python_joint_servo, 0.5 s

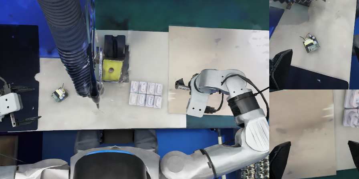R joints -64 -86 67 3 -17 -60 62, 221 -242 115, -1 1 -100, 22 98 0, 81. L joints -7 110 -56 8 -68 -44 -63, 177 245 123, 19 -74 -65, -97 -26 1, 82. Camera 142 -4 857, 10 -8 -99, -1 -100 8
right.servo_j([-1.126, -1.494, 1.169, 0.045, -0.302, -1.054, 1.080])
right.gripper.move(0.081)
left.servo_j([-0.128, 1.913, -0.969, 0.137, -1.185, -0.769, -1.094])
left.gripper.move(0.082)

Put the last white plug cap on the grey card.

right.servo_j([-1.122, -1.531, 1.151, 0.145, -0.347, -1.185, 1.021])
right.gripper.move(0.082)
